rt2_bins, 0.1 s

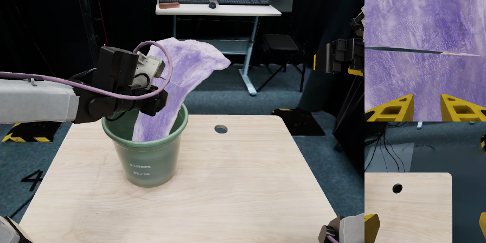R 333 -372 320, 75 18 -64, 11 -98 -16, 94. L 365 55 218, 78 -46 -43, -52 -86 -1, 24. Camera -168 9 563, 77 -3 -63, -2 -100 2

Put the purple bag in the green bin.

0 128 128 128 128 128 128 0 128 128 128 128 129 128 115
